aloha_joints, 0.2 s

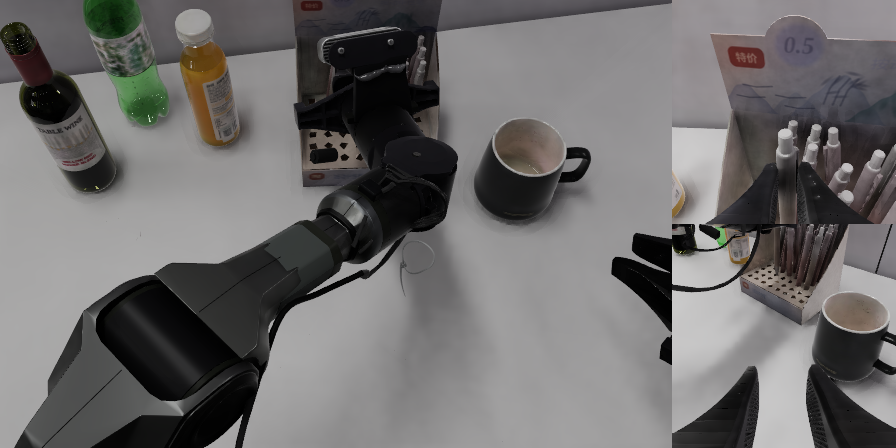R joints -41 70 -13 -96 -65 40, 244 -259 169, 74 57 -36, 61 -79 -1, 25. L joints -52 141 -115 79 54 -99, 509 -43 148, 92 12 -37, 11 -99 -4, 10. Camera 13 38 697, 49 -7 -87, -13 -99 0
[-0.912, 2.456, -2.004, 1.380, 0.946, -1.730, 0.10, -0.714, 1.223, -0.221, -1.673, -1.137, 0.703, 0.25]

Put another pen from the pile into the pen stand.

[-0.912, 2.471, -2.006, 1.383, 0.947, -1.728, 0.00, -0.714, 1.223, -0.221, -1.673, -1.137, 0.703, 0.25]
